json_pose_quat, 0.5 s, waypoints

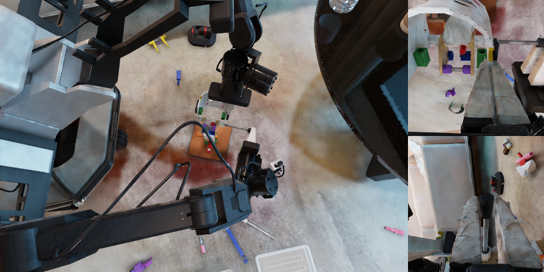R 443 -17 194, 23 96 -17, -6 -16 -99, 13. L 364 25 267, -4 -16 -99, 97 -23 0, 4. Camera 298 -308 987, 0 33 -94, 100 0 0
{"right": {"position": [0.443, -0.017, 0.194], "rotation": [0.641, -0.758, 0.098, -0.071], "gripper": 0.013}, "left": {"position": [0.364, 0.025, 0.267], "rotation": [0.051, 0.780, 0.619, -0.068], "gripper": 0.004}}

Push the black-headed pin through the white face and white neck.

{"right": {"position": [0.438, -0.014, 0.195], "rotation": [0.642, -0.758, 0.092, -0.072], "gripper": 0.010}, "left": {"position": [0.363, 0.023, 0.266], "rotation": [0.052, 0.780, 0.620, -0.067], "gripper": 0.000}}
